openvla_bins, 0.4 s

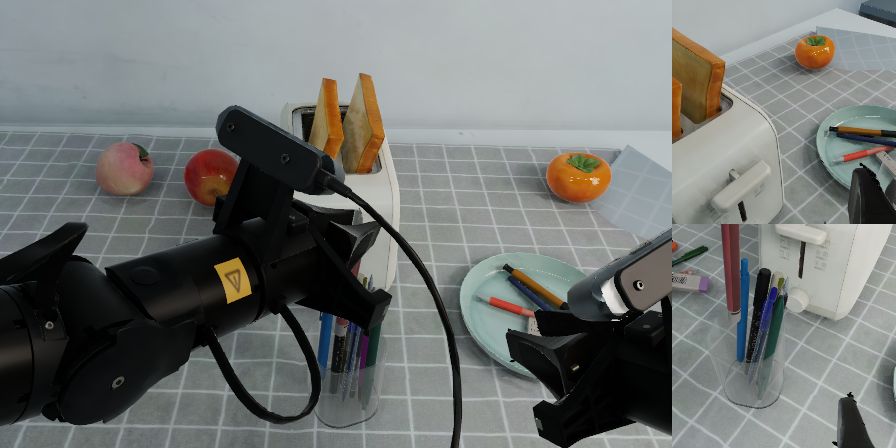R 147 82 406, -46 -8 88, 84 -36 41, 25. L 16 4 428, 61 -22 76, 75 47 -47, 12. Camera 525, 3 -74 -67

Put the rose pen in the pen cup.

128 128 128 128 128 128 67 130 128 129 127 131 124 20
